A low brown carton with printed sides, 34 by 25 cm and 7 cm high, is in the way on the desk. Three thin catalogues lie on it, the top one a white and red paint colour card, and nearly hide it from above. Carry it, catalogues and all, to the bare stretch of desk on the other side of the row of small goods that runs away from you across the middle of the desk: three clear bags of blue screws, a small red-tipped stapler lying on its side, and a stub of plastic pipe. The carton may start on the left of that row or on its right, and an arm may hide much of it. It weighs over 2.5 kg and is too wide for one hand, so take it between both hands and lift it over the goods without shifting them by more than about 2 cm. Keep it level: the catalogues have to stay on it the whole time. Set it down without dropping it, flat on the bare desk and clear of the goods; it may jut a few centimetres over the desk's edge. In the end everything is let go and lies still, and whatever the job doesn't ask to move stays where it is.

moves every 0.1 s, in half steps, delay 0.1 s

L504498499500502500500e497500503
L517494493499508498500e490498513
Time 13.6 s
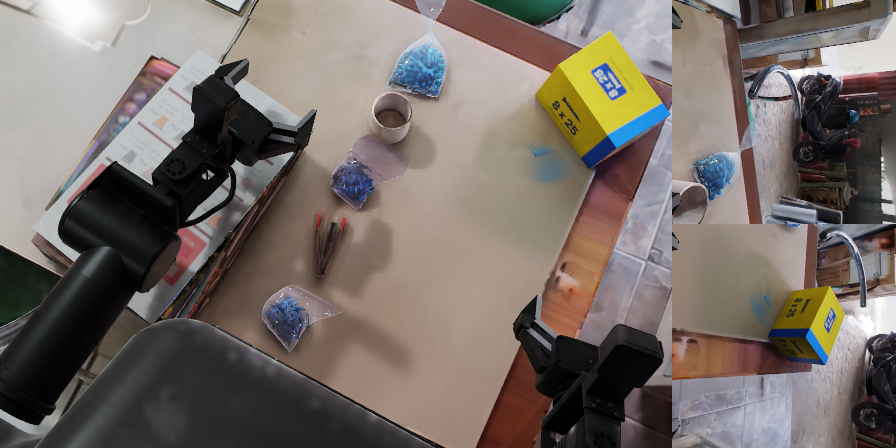C576 R576695272530557577593500464107e524656154 L486698349559528575578502438107e410662236

L535488486500518496500e480496525
L549484478500528494500e470494538
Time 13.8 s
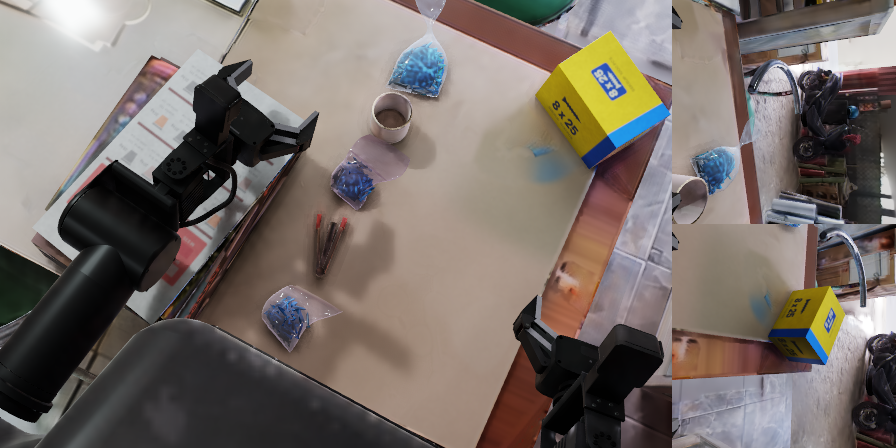C576 R576695272530557577593500464107e524656154 L488697348563527573576501435107e409662237

L556484467498536494500e460490550
L558484455498544494500e454484562
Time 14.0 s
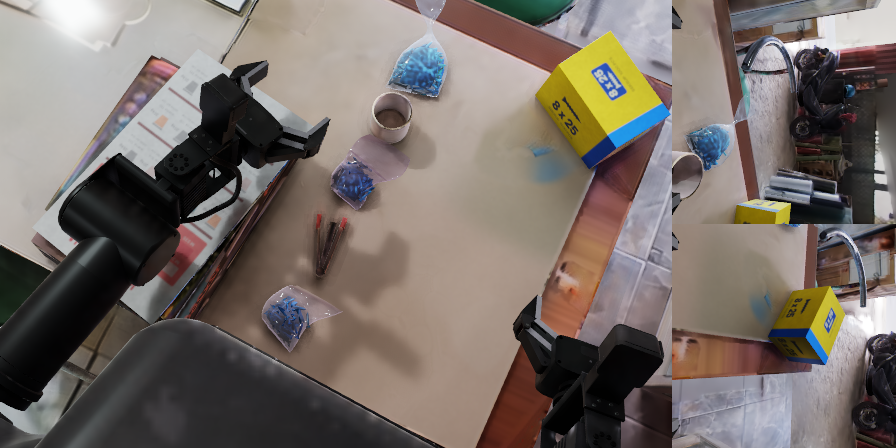C576 R576695272530557577593500464107e524656154 L494696345571526565568498427107e405661241

L553488444496548495500e447476571
L539496435491550499500e441466579
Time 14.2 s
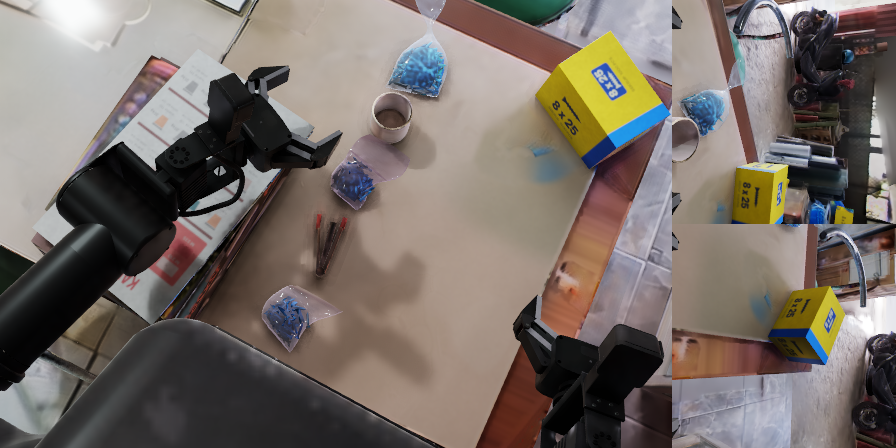C576 R576695272530557577593500464107e524656154 L500694340581525553555495417107e400659248

L520504427488554503500e438456583
L497510423487554505500e437444585
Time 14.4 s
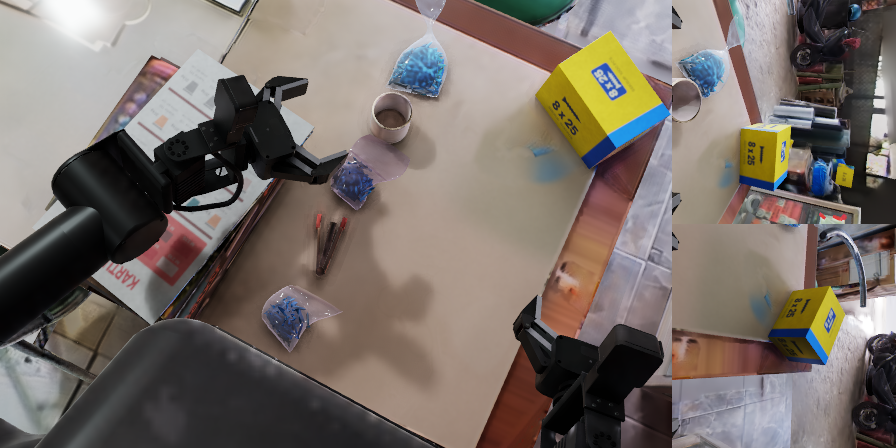C576 R576695272530557577593500464107e524656154 L504694332590526535539491408107e395656255

L470518426482550509500e438432587
L443522432479546513500e437420585
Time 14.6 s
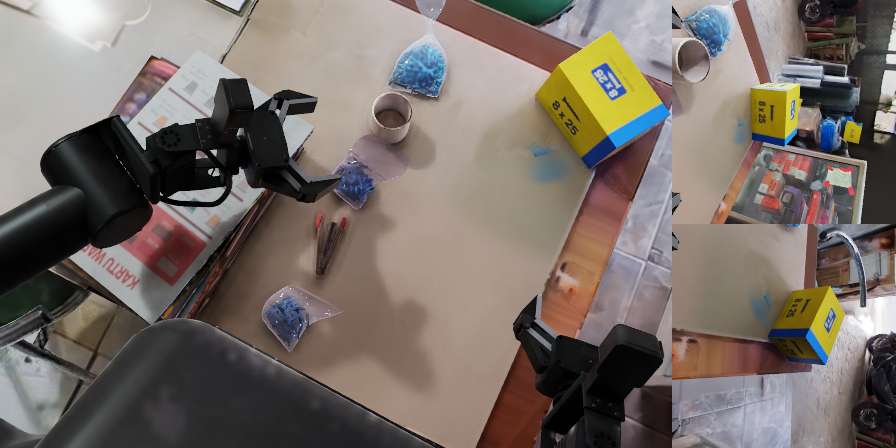C576 R576695272530557577593500464107e524656154 L503695324594529516521485403107e388650264

L414522446476542516500e441408579
L389518460473536519500e445398574
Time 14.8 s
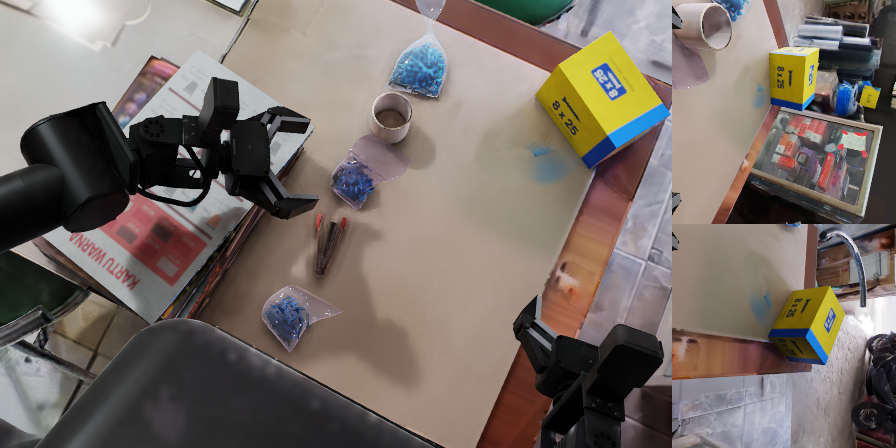C576 R576695272530557577593500464107e524656154 L497697317595533498506477403107e382642272

L371508478474526521500e448388564
L358498494475518523500e454382553
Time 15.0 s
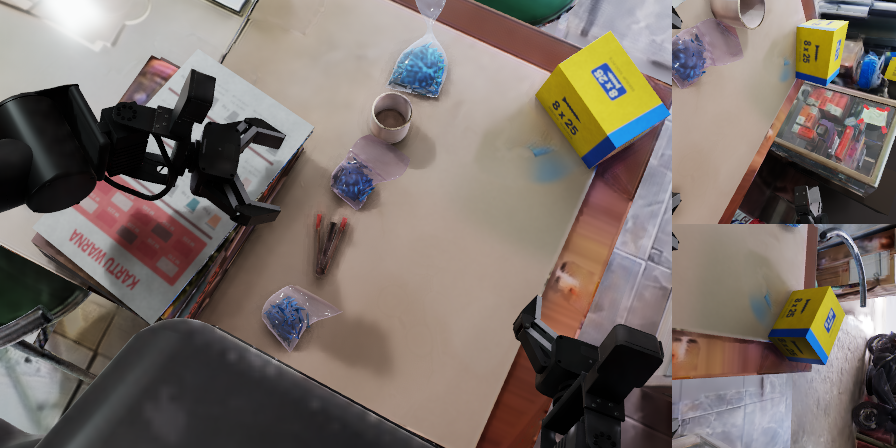C576 R576695272530557577593500464107e524656154 L486698313591537483496466406107e377632279

L348486509475512523500e461378542
L347470522478504522500e467378530
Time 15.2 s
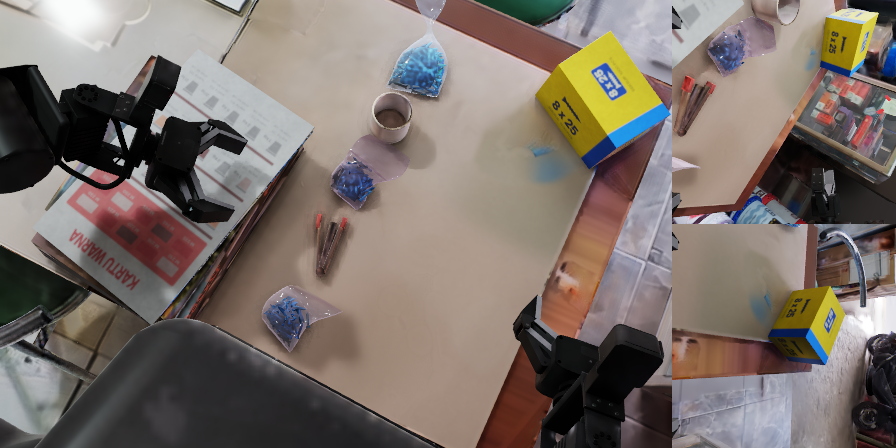C576 R576695272530557577593500464107e524656154 L471697312587541474494456410107e372620284

L349458532482496520500e473378517
L353448537483490517500e479384506
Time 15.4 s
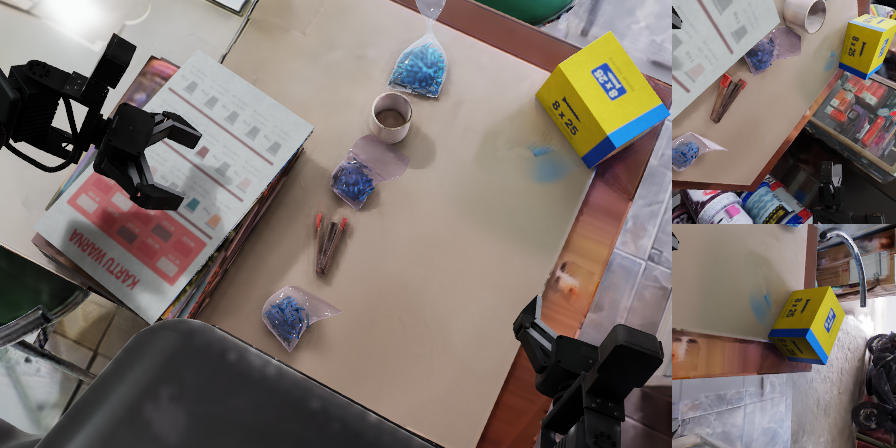C576 R576695272530557577593500464107e524656154 L457693314585544470496449414107e369608286

L363440540487486516500e484392498
L376436541493484514500e490400491
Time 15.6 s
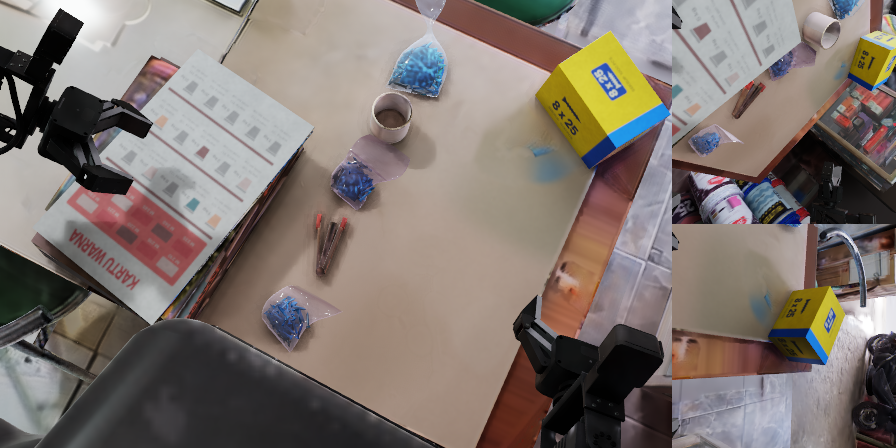C576 R576695272530557577593500464107e524656154 L442688317583546470503443418107e367597287

L389436536494484511500e495412487
L405444527495484509500e496428484
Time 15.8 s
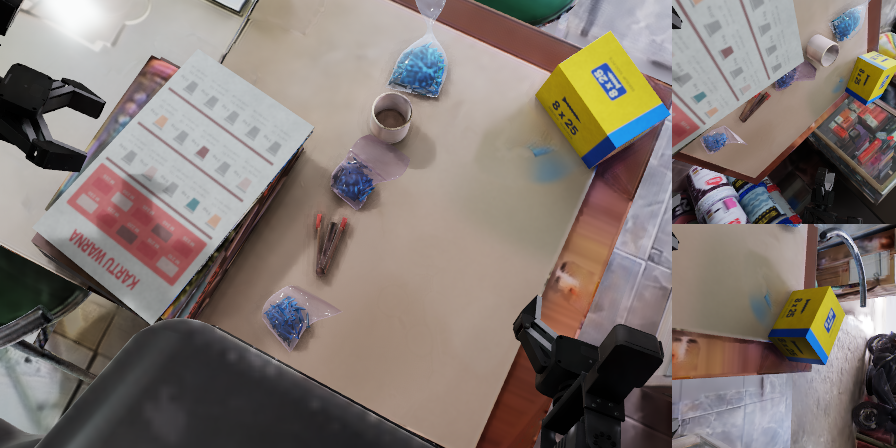C576 R576695272530557577593500464107e524656154 L431681322583549474509441420107e366587286

L425448523499486507500e499442486
L445460518500490504500e499456487
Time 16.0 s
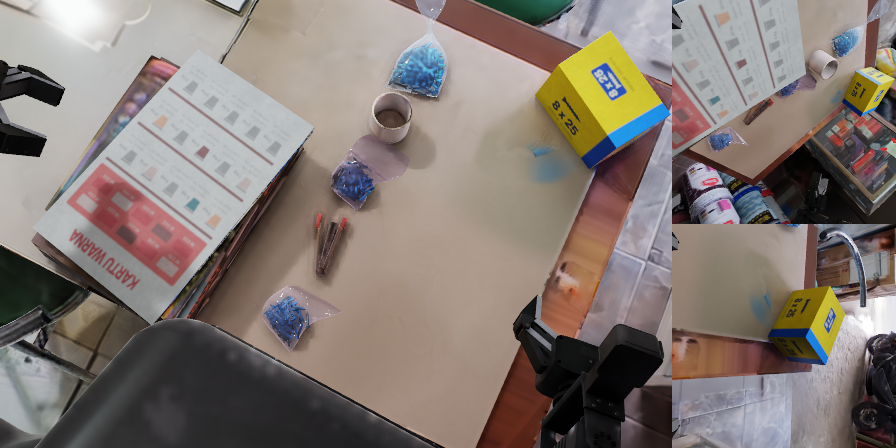C576 R576695272530557577593500464107e524656154 L422675324583550477515440422107e366580284

L468476511501494502500e501474493
L487492505e501490497
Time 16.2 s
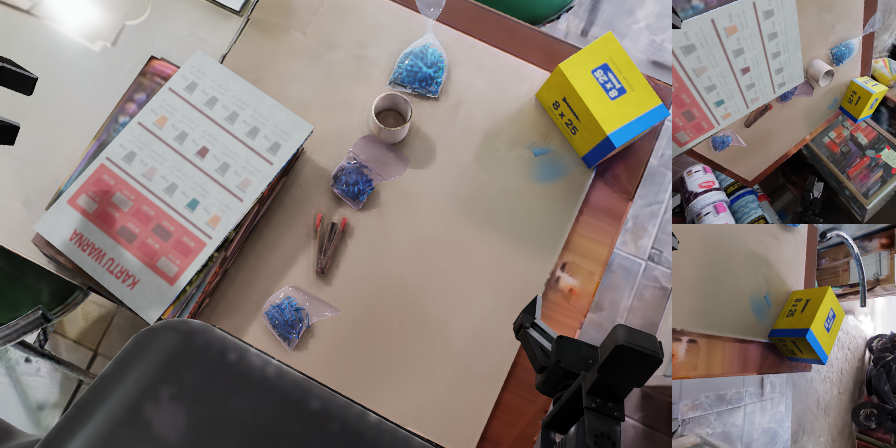C576 R576695272530557577593500464107e524656154 L417672326583551480518440422107e366577283

L496498500
hold
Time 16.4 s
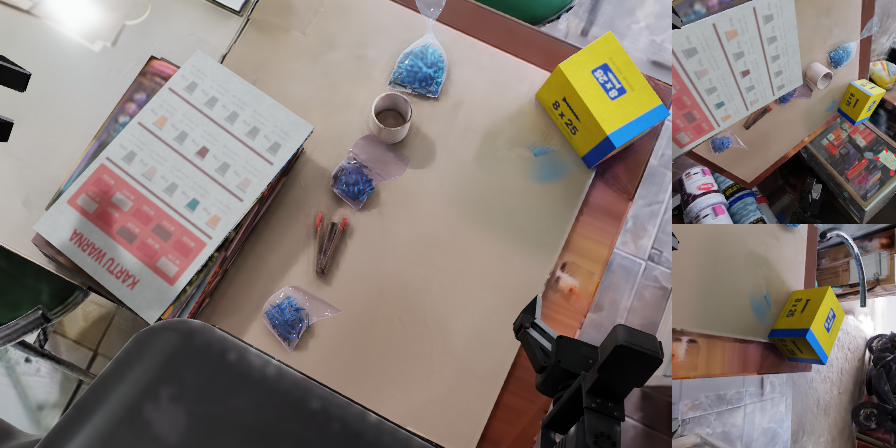C576 R576695272530557577593500464107e524656154 L417671326584552481519440422107e366576283

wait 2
R493498509503498501500e501502504
R470492533507494506500e506506510
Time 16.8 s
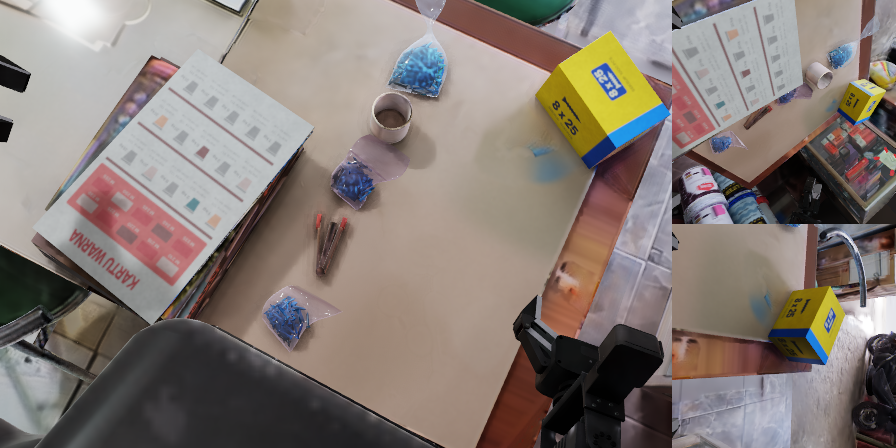C576 R576695272530556577593500464107e524656154 L416671326583552481519440422107e366576283

R438482566515490511500e513512523
R409468595521484515500e519518536
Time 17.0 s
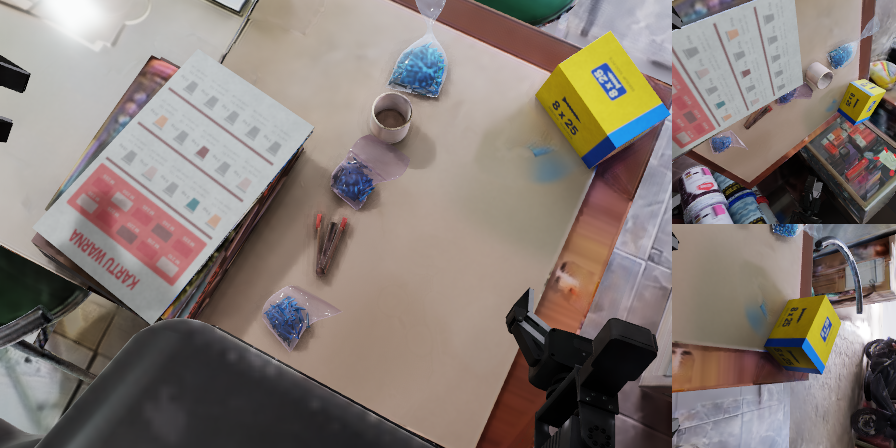C576 R572694277526554580594504466107e524657156 L416671326584551481519440422107e366576283

R379460611523478521500e525522546
R354446621527476526500e530524555
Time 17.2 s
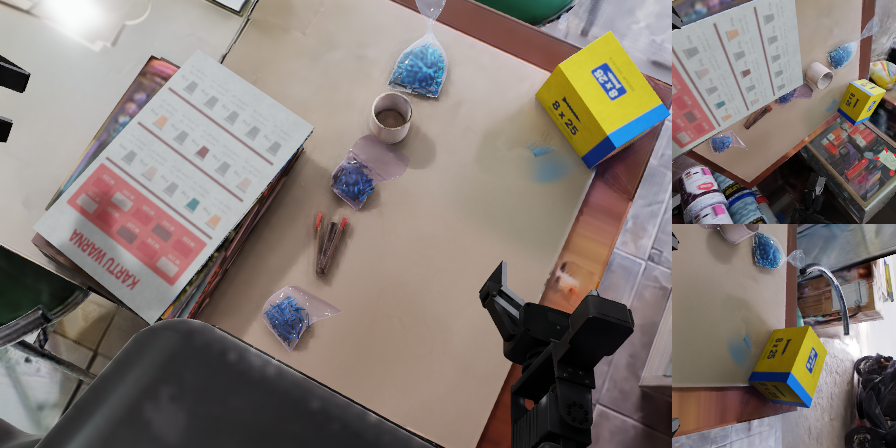C576 R561691286518550585595513472107e526658159 L416671326584551481519440422107e366576283

R333438616528472527500e535522561
R313434603525468529500e537520567
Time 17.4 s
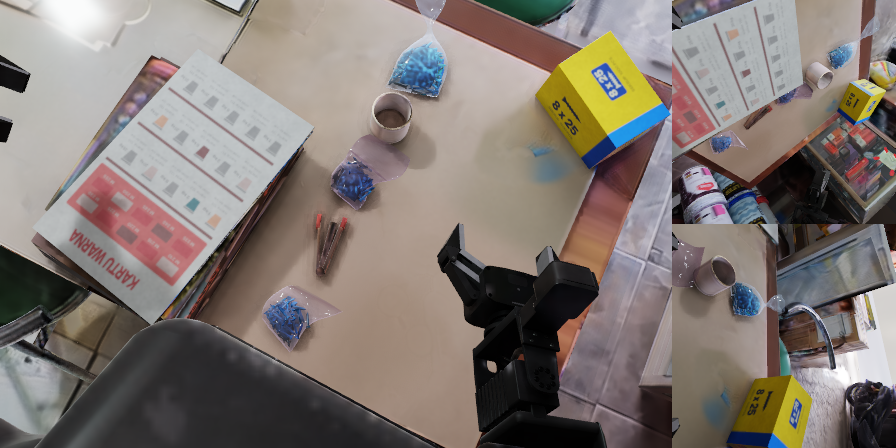C576 R546686298506542591595525482107e529661165 L416671326584551481519440422107e366576283

R303438583518466529500e542518572
R300446560512466530500e543514575
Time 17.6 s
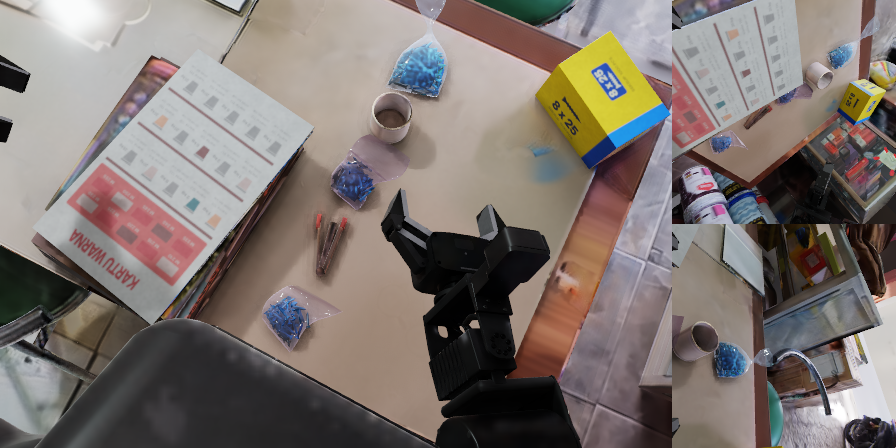C576 R526679308491535593593537495107e533662171 L416671326584551481519440422107e366576283

R305462535504466526500e545508575
R314480510498466522500e547502574
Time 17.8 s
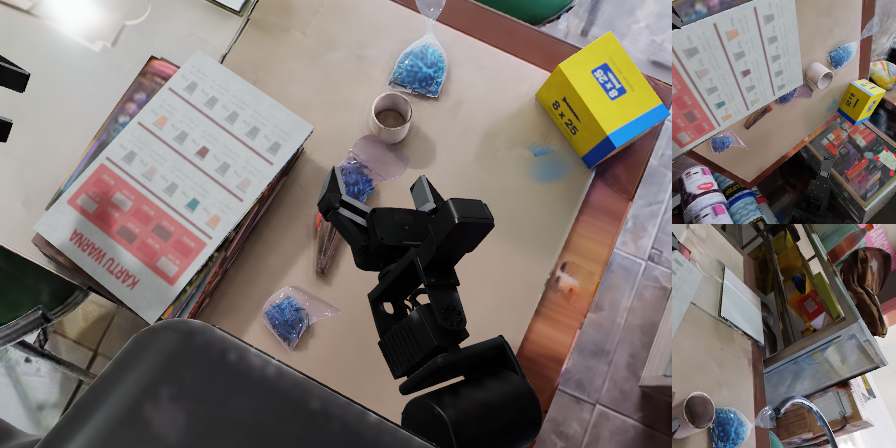C576 R506674313477530593588547507107e537664178 L416671326584551481519440422107e366576283

R329504487491466516500e547498569
R352528469485470510500e544494566
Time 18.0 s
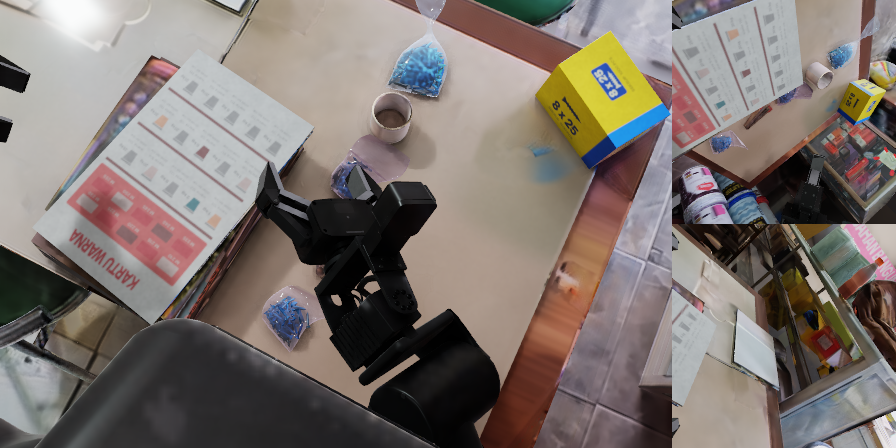C576 R488673313464529589582555515107e541664186 L416671326584551481519440422107e366576283

R380546458481474506500e542490561
R407562451477478501500e541488555
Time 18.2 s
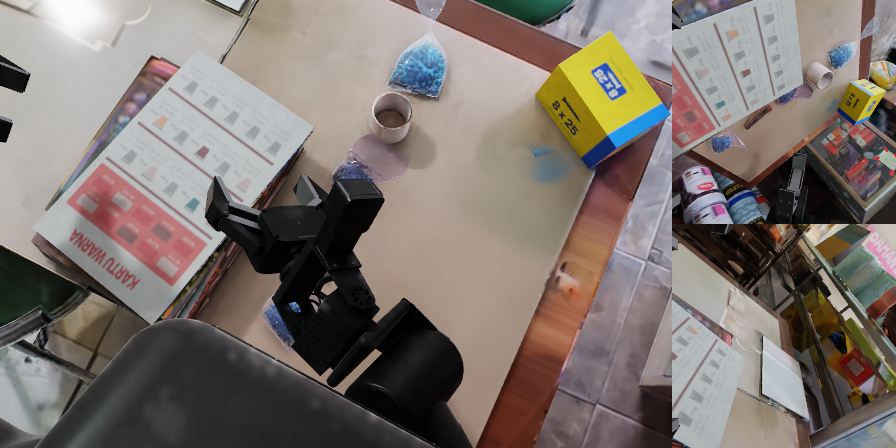C576 R474676309454533583578560519107e546663192 L416671326584551481519440422107e366576283

R432572449476482494500e537486550
R455572453479486491500e532486541
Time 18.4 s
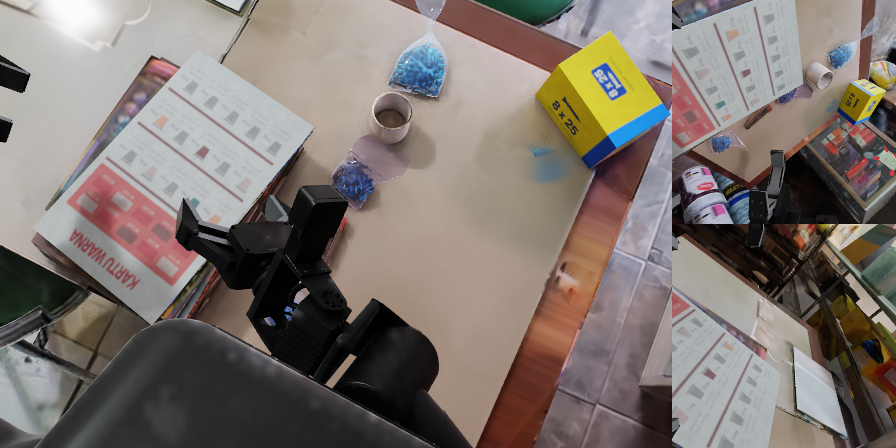C576 R465683304448540576576562519107e549662197 L416671326584551481519440422107e366576283

R475564458482490492500e528488532
R487550468486492493500e520490524
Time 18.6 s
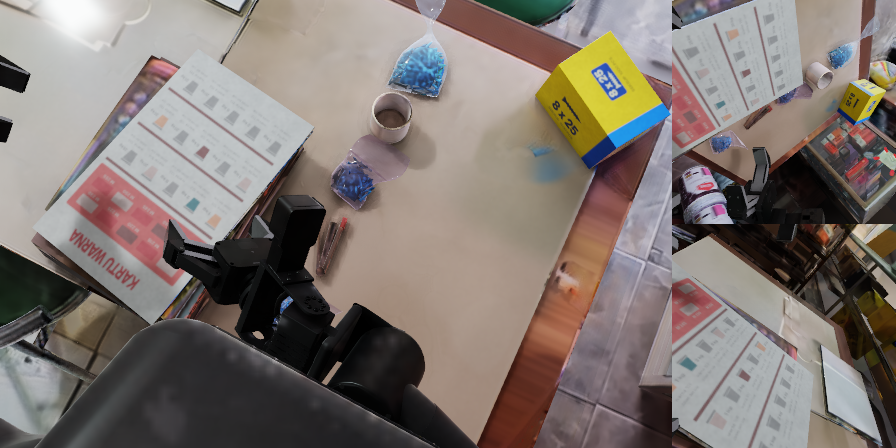C576 R461690299446546570577562518107e552661201 L416671326584551481519440422107e366576283

R497532482491496495500e512494514
R502514495e505496507
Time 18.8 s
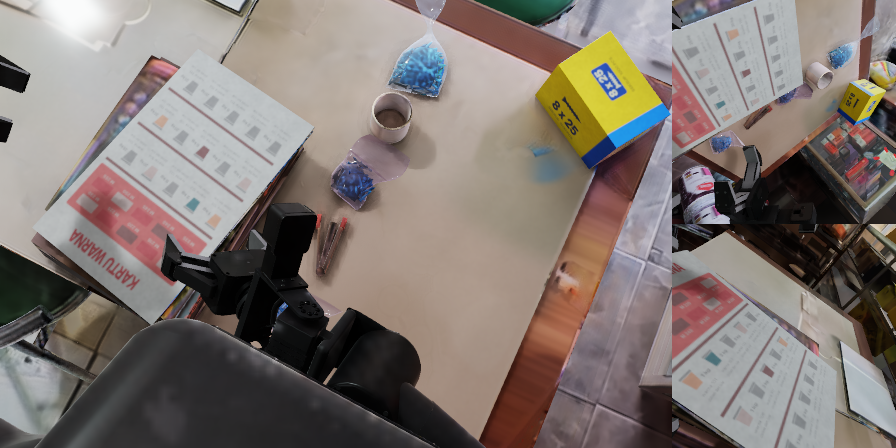C576 R459694296446550567577561517107e554660202 L416671326584551481519440422107e366576283

R502504499
hold
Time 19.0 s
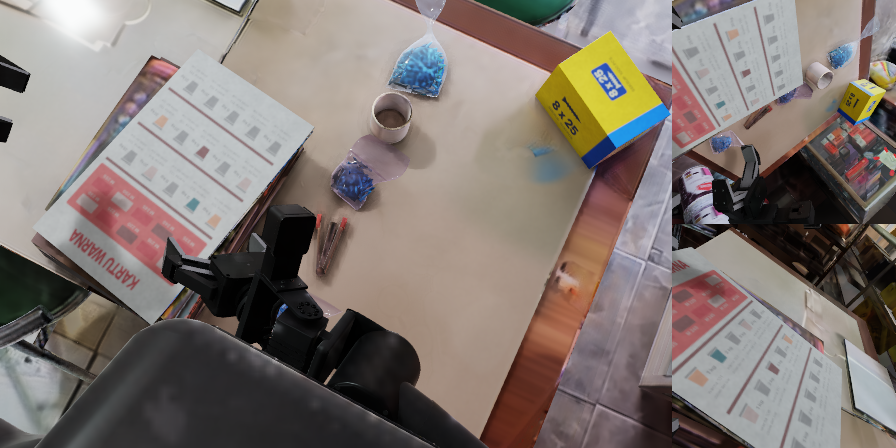C576 R459695296446551566578561517107e554660203 L416671326584551481519440422107e366576283

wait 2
R502508499 L500530496
R503514501 L499560492500498500500
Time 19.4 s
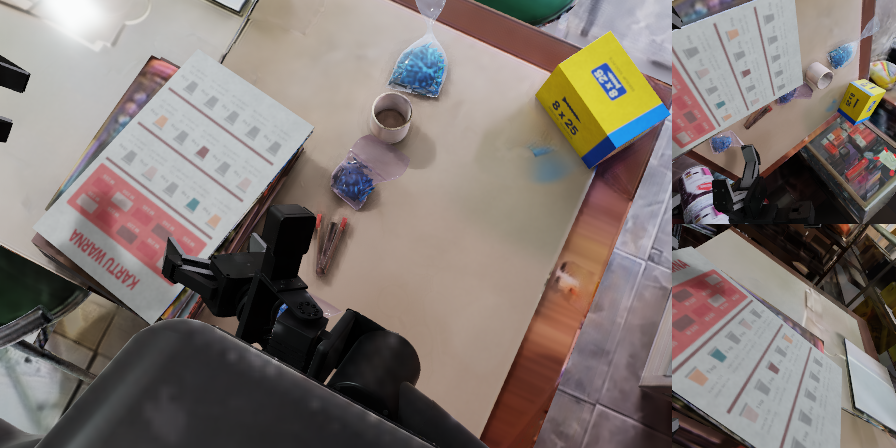C576 R459695296446551566578561516107e554660203 L416672326583552481519440422107e366577283

R502512499 L503550490
R500512500 L503552490
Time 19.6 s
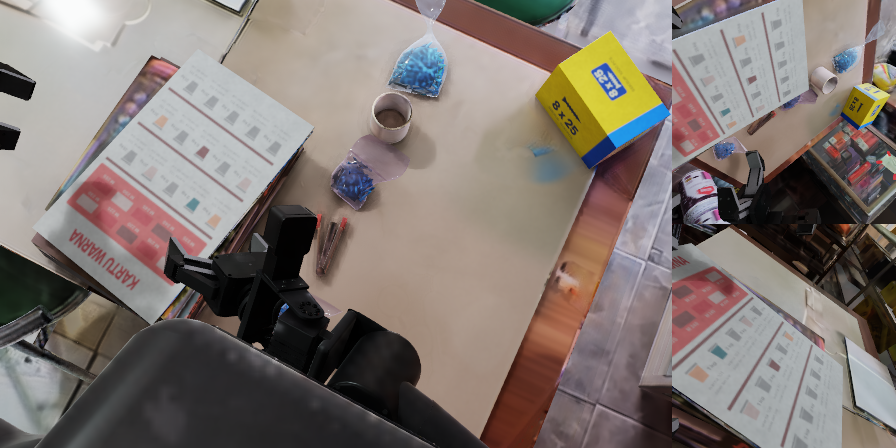C576 R460697296446552567578560516107e554660203 L416677325584552481520440422107e366580284

R499514498 L501564493500498500500
R499512498 L503550490
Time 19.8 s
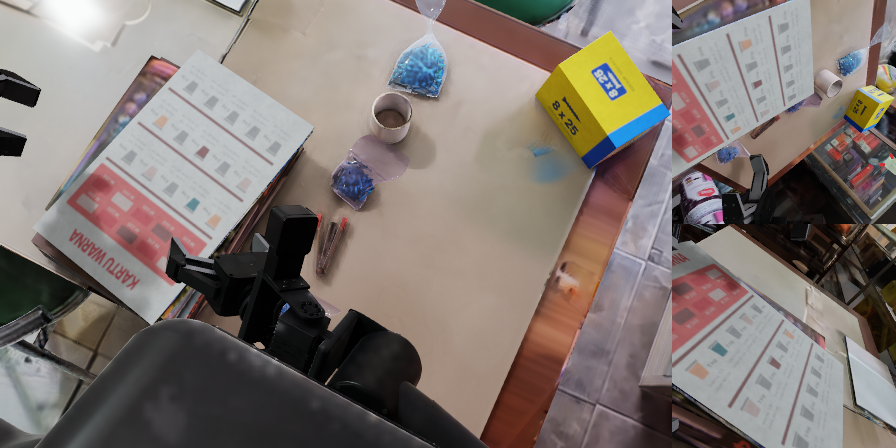C576 R460698297446552567578560516107e554660203 L416682325584552482520440422107e366584285

R497512497 L503550490
R497514499 L501564493500498500500
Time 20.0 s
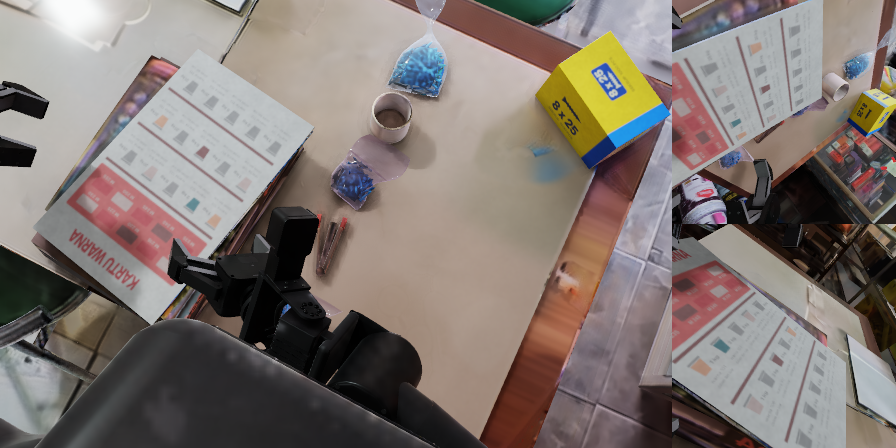C576 R460699296446552567578560516107e554660203 L416687324584552482521440423107e366589285

R497512497 L505550491
R497510499 L503552490
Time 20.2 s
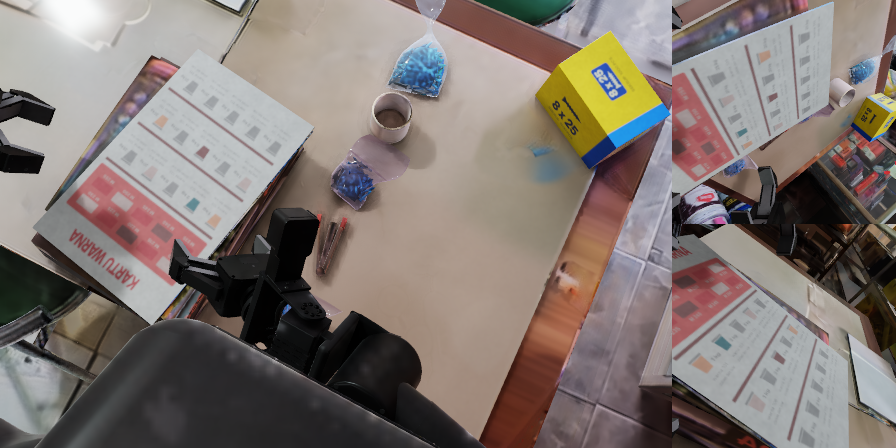C576 R460700296446552567578560516107e554660203 L416693323584552483521440423107e366594285

R497512499 L500564494
R499510498 L504550490
